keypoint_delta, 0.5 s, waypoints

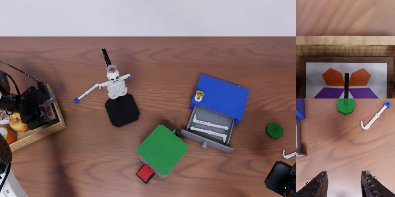R 343 630 99, 27 82 51, 88 0 -48, 38. L -382 780 338, 38 91 19, 45 0 -89, 89. Camera 803, -1 90 44, 100 1 0

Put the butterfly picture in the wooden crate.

R500500500496500502504500498 L502502500497499510507501489
